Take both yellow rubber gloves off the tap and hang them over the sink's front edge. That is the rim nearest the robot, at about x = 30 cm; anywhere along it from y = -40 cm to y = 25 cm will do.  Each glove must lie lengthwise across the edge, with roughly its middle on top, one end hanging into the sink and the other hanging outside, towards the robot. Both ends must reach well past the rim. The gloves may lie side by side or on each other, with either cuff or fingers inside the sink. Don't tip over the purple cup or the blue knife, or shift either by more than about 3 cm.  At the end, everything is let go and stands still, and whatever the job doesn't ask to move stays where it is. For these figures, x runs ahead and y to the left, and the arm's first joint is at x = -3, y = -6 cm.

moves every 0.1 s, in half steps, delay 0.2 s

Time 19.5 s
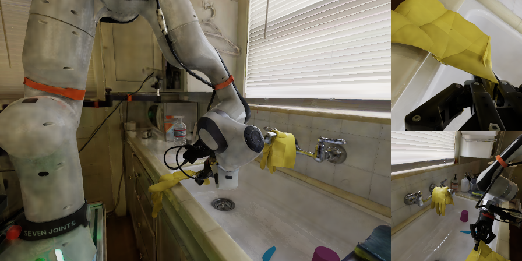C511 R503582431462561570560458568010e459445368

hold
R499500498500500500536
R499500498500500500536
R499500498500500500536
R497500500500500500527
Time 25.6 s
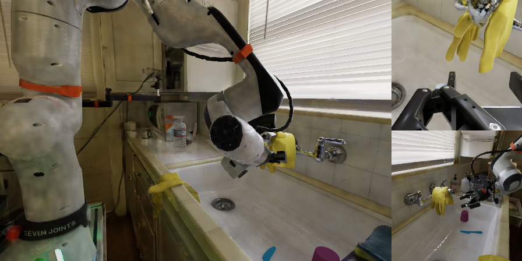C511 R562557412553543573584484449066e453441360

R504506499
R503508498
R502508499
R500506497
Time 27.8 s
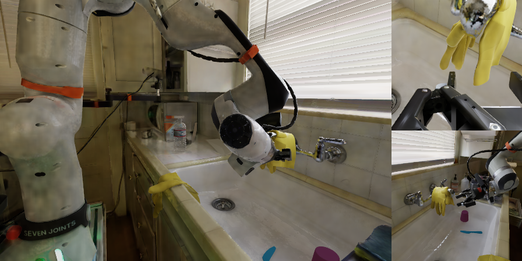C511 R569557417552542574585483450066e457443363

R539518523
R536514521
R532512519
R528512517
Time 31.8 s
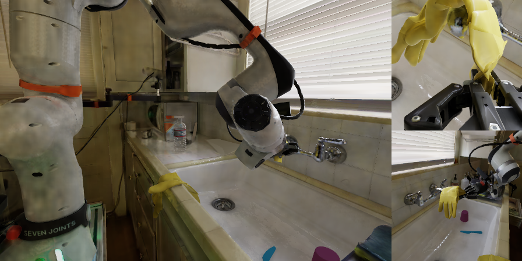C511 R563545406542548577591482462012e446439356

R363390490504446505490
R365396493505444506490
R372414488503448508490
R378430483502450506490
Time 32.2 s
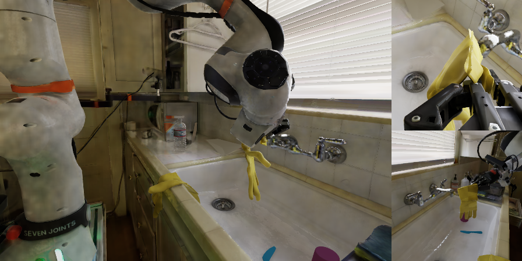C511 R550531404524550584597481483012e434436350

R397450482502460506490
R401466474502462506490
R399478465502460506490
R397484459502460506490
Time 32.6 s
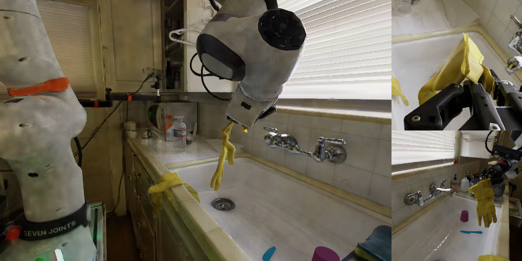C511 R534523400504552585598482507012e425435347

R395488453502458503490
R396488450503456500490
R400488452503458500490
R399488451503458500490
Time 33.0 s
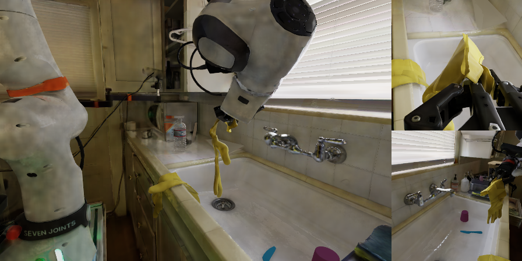C511 R523522394490554584596483523012e422435346

R396486450503456500490
R399486451503458500490
R397486449503458500490
R395486449503456500490
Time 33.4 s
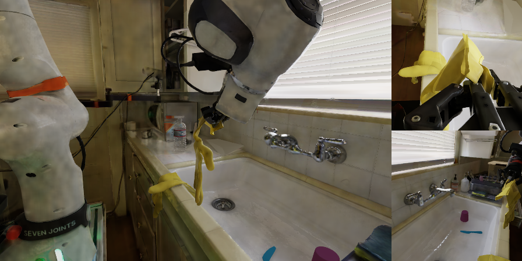C511 R511522387475556579590484541012e420435345

R399486451503458500490
R405506453504462499490
R411526457504464499490
R426528468507472500490
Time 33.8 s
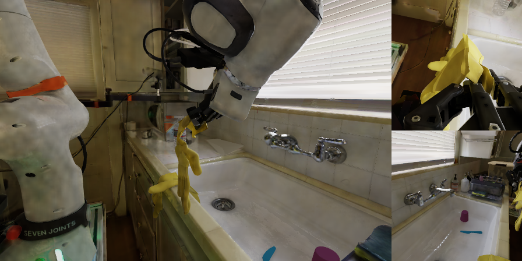C511 R500523380462559571581484557012e418436344

R441548481508480501490
R456564491511488502490
R468580494510492500490
R480596497510494497490
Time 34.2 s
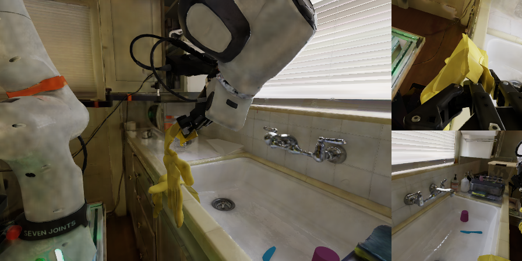C511 R494529376456559567575482564012e419436344

R491600502510494497490
R495592506510496497490
R506588515513498498490
R516586521515500496490
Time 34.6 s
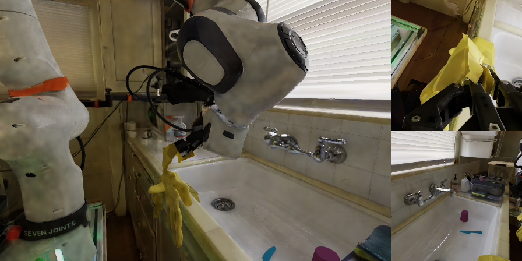C511 R493543376457560567573479565012e425436345

R518580524512500496490
R527578527512500496490
R534578532510500497490
R534564529510498497490
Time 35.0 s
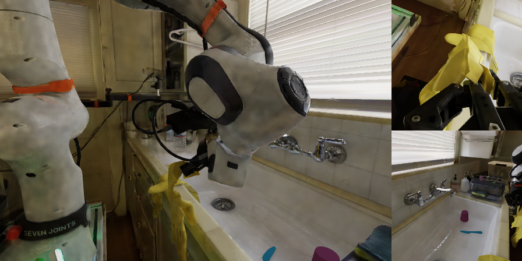C511 R497555378460560570573475564012e436436347

R544564532509498498490
R553562535509498498490
R548554531507498500490
R551556532507498500490
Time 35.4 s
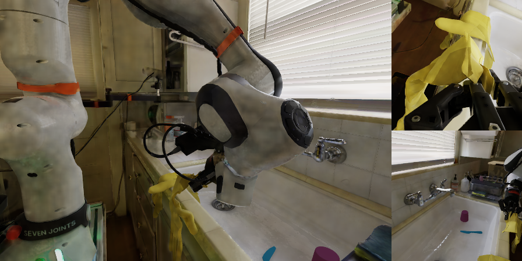C511 R504565382462559572573472562012e447439350

R551554532507498500490
R546546528507498500490
R540542527507498500490
R535536524506498501490
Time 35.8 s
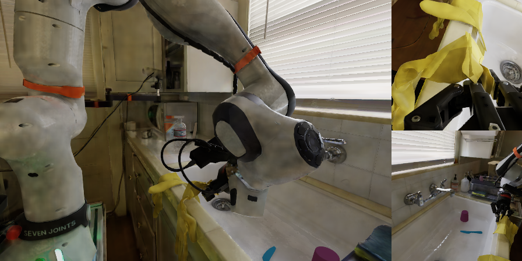C511 R511572386463558573574470561012e458443353

R528530521
R523526518
R518520517
R516518515
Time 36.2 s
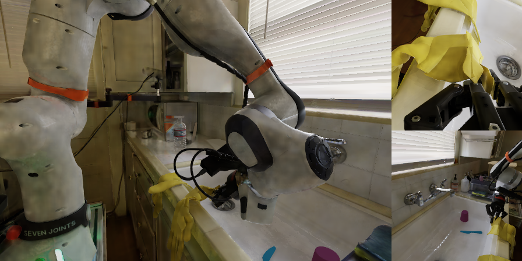C511 R517577388463558573574470561012e465447355

R510512513
R510512513506500498490
R508512514506500498490
R511514514506500498490
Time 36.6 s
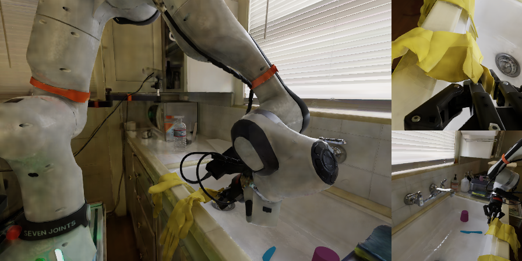C511 R519578389463558573574470561012e467448356

R508510514
R505508514
R503506510
R500504510
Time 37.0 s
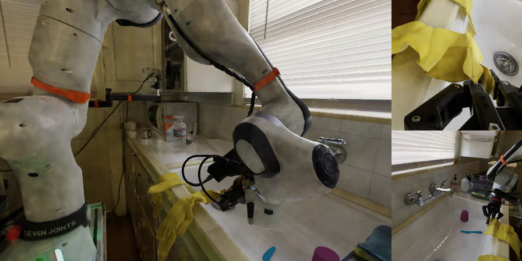C511 R520579390464557573574469560012e468449357

R499502508
R499502508
R499502508
R499500506
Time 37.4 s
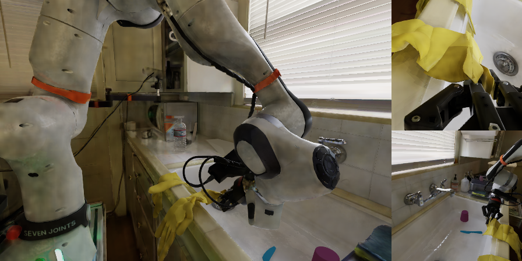C511 R520580390464557574573469560012e469450357

hold
R500496500
R500494497
R500494497
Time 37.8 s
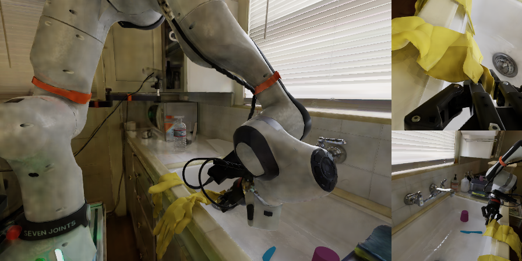C511 R520581391464557574573468560012e470450357

R499494498
R499494498
R499496498
hold
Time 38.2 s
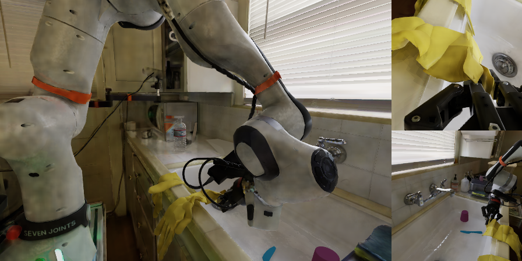C511 R520580391464556574573468560012e470450357

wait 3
R505502504
R510502507
R518504511
R524506515
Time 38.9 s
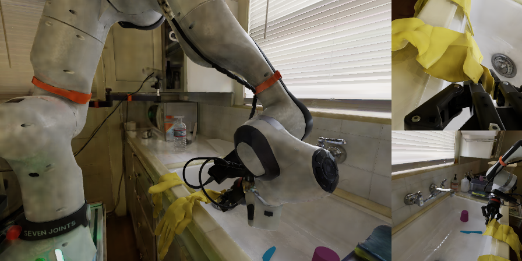C511 R520580391464556575573468560012e470450357

R528506517
R526508518
R520510517
R516510518
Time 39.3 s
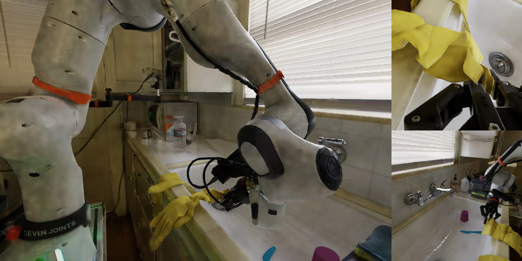C511 R524580392464556574573466560012e471451358

R516510518
R511508514
R506508511499500506490
R502506509498502507490
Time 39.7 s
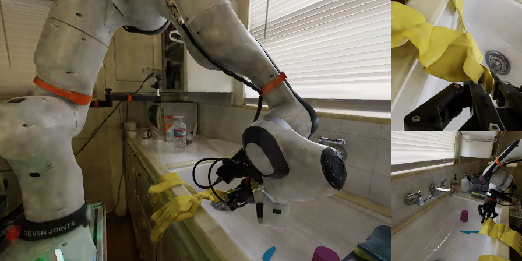C511 R526581394465556575572466560012e473452359

R499506508498502507490
R497504510498502507490
R496504508499502506490
R498504507
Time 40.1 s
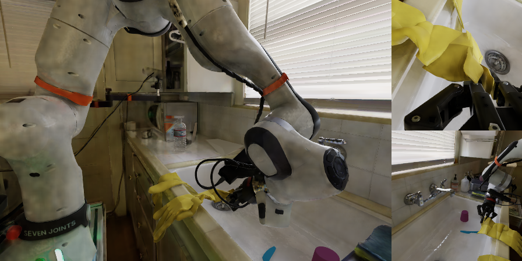C511 R527581394464556574572466560012e473453359

R498504504
R500502500
hold
R502498496
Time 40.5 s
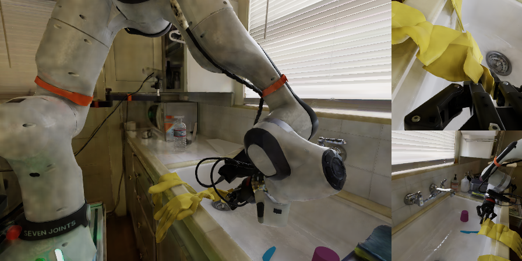C511 R526582395463556574573468560012e474453359

R502498496
hold
hold
hold
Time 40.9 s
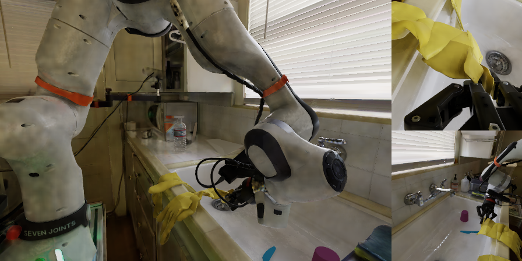C511 R526582395463556575574468560012e474453359

hold
hold
R500500500500500500534
R500500500500500500534
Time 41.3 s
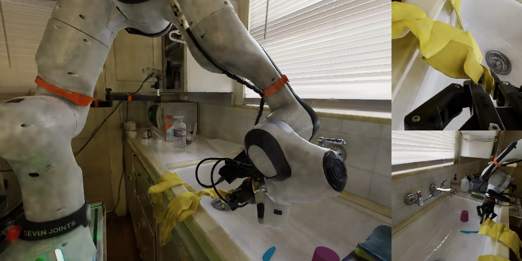C511 R526582395463556575574468560012e474453359

R500500500500500500534
R498500501500500500526
R497500500500500500517
R497500500500500500508
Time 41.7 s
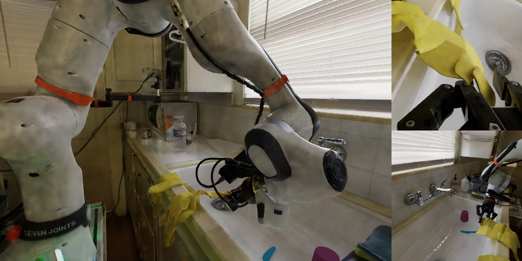C511 R527581395463556575573468560037e474453359

hold
hold
hold
hold
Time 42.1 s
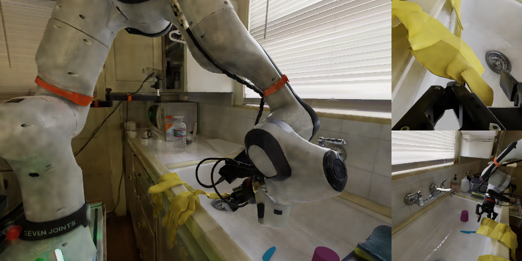C511 R527581395463556575574468560046e474453359

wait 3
R502496493
R508492487
R524482465
R539472446
R549456431
R552446426
R545424439497496502510
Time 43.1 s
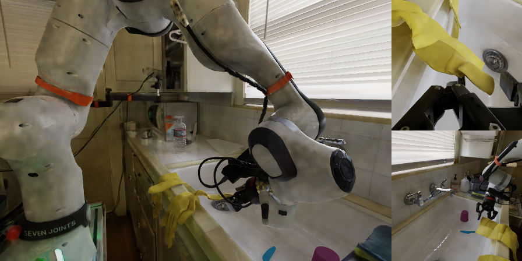C511 R531577389465555576574466558046e474453357

R537404455495496504510
R527386473494496502517
R521374482494496502509
R512394486496496501511
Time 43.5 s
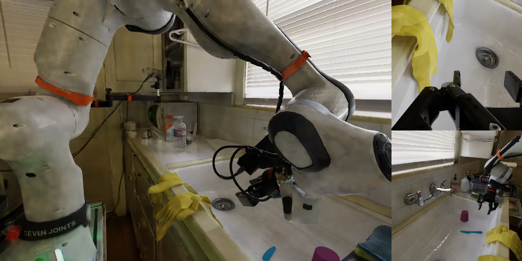C511 R537566383465555576574467558056e472452354

R506420485
R500456487
R496482488495498504500
R496496488495496504500
